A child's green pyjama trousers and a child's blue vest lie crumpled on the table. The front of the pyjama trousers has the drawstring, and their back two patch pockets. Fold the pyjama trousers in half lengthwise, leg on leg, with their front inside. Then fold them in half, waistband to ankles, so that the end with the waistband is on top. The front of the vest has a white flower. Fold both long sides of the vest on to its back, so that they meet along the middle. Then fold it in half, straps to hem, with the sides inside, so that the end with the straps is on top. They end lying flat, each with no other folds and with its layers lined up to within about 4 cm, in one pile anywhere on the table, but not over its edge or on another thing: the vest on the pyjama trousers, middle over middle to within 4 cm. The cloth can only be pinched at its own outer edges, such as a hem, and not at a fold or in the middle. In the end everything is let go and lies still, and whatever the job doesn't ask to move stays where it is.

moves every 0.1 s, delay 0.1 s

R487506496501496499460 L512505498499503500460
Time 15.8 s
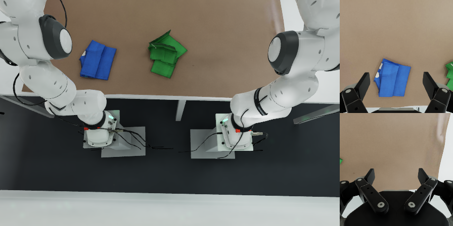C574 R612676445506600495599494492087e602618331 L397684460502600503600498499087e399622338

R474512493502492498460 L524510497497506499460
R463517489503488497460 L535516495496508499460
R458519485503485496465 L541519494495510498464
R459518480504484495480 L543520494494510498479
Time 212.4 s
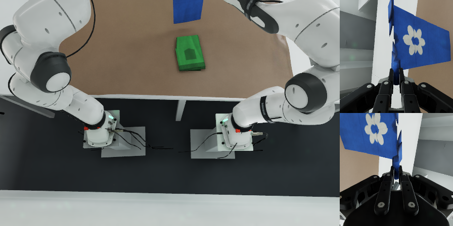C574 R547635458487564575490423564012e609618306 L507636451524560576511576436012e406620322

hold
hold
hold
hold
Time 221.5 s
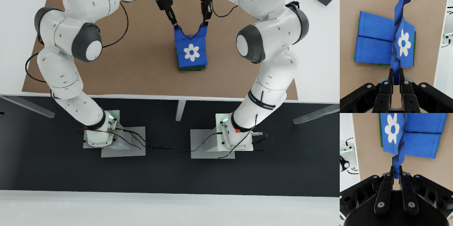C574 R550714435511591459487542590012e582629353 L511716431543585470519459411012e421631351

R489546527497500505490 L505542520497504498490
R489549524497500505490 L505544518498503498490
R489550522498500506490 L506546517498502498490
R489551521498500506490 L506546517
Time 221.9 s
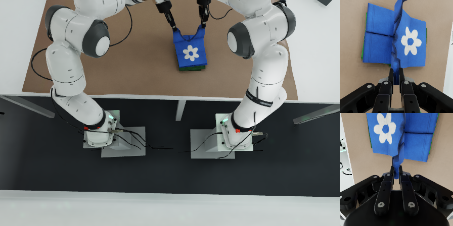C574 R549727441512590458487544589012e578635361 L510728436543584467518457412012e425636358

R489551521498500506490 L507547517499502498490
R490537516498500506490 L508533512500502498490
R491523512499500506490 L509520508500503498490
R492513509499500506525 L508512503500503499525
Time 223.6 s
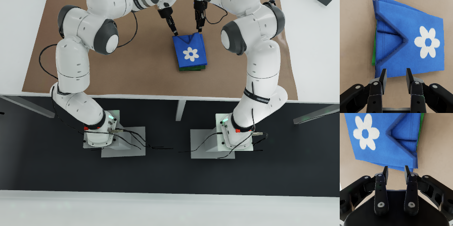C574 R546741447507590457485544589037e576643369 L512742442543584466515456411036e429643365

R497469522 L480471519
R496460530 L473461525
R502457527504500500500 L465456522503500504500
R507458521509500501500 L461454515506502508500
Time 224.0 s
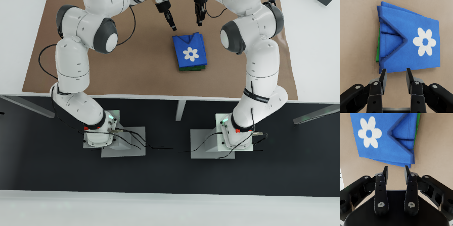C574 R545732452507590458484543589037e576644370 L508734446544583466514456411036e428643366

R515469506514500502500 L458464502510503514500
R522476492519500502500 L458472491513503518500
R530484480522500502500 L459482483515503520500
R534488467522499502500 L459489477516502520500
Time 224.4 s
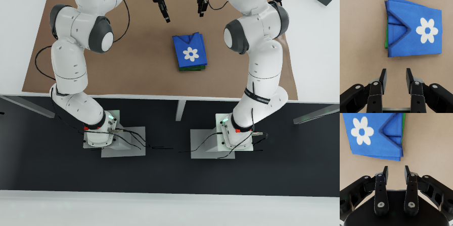C574 R546724460504595469484532594037e578642368 L499725451536589471514464408036e425640364

R527493463515499501500 L469495480512500515500
R526496462514499501500 L469497480511499513500
R524499467514500500500 L468499483511499513500
R523501473515500500500 L467499485512499513500
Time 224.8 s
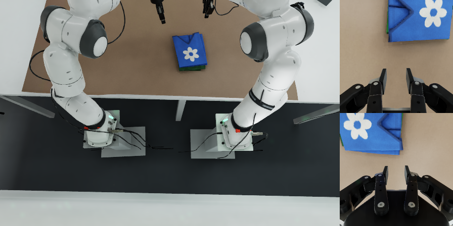C574 R552720456500599486483513598037e586628352 L493722446520596481515478404036e423633355

R518501476511501499500 L475498486509499510500
R513500480507501499500 L478497487508498508500
R509499485504501498500 L478497489508498508500
R507500490503501498500 L478497490508498508500
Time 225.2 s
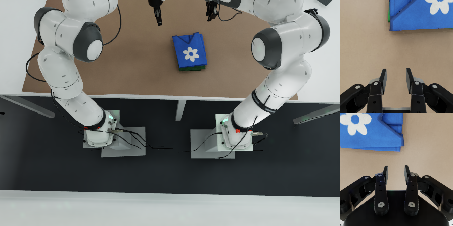C574 R556721451498600497483502598037e592622342 L487722444510599489515487402036e421630350

R507500493502501498500 L479497490508498507500
R507500493502501498500 L480496490508498507500
R505499493 L480496490508498507500
R504498494 L482496490508498506500
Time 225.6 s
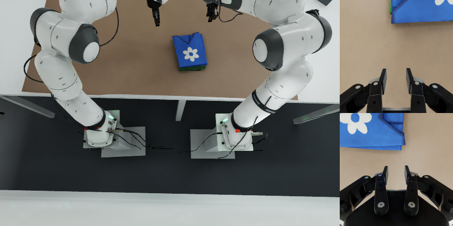C574 R557721450500600499483501599037e593622341 L484722443504600493516493402036e419628347

R502498496 L485496492506499505500
R501498498 L487497493505499503500
L489497495504498502500
L489498496504498502500
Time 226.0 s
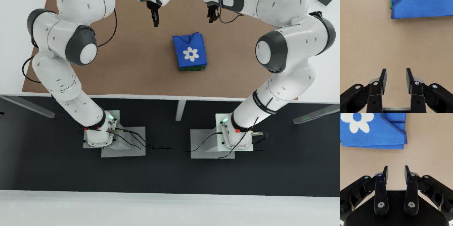C574 R558720448500600500483500599037e594621339 L482721441501600496516496401036e418627345

R500502502 L490498496504498502500
R500502502 L490497496504498502500
R500502502 L492497495503499502500
R500501502 L494498494
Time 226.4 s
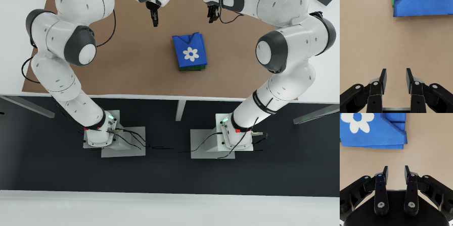C574 R558720448500600500483500599037e594621338 L481721442500600498517498401036e417627344

R500501502 L496499496
R500501502 L498501499
R500501502 L500502501
R500501502 L501502502
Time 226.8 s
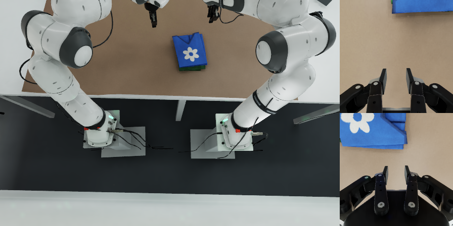C574 R558720448500600500483500599037e594621338 L479720440499600499517500401036e416625342

R500501502 L501501502
R500501502 L502501503
R500501502 L502501503
R500501502 L502501503
R500501502 L502501503
R499501502 L502501503
R499500502 L502501503
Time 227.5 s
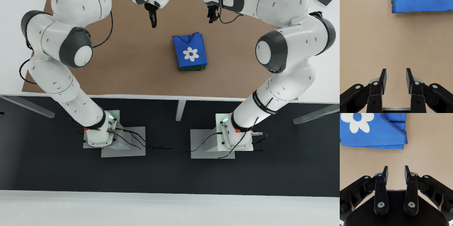C574 R558721448500600499483501599037e594621339 L479721440499600499517500401036e416625342

R499499502 L502501503
R500499502 L502501503
L502501503
L501501502
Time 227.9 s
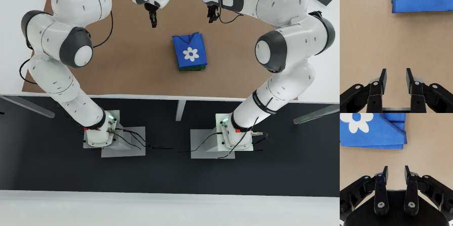C574 R558721449500600500483500599037e594621339 L479721440499600499517500401036e416625342

hold
hold
hold
hold
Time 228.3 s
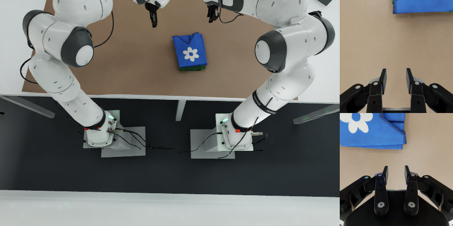C574 R558721449500600500483500599037e594621339 L480721441499600499517500401036e416626343

hold
hold
hold
hold
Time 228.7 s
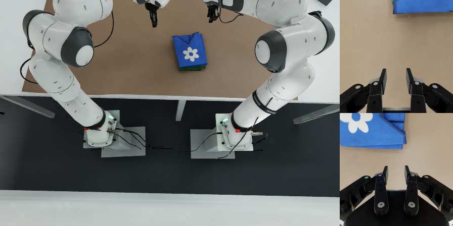C574 R558721449500600500483500599037e594621339 L480721441499600499517500401036e416626343

hold
hold
hold
hold
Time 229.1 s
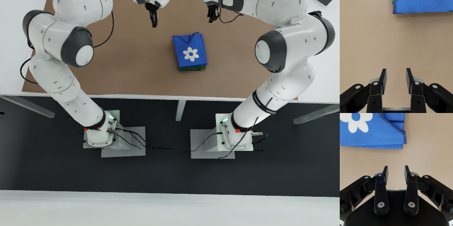C574 R558721449500600500484500599037e594621339 L480721441499600499517500401036e416626343

hold
hold
hold
hold
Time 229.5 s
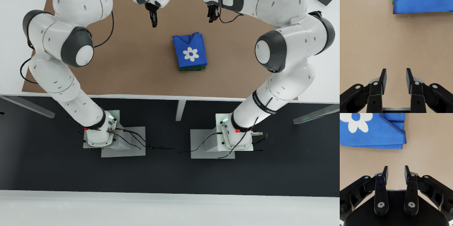C574 R558721449500600500484500599037e594621339 L480721441499600499517500401036e416626343

done
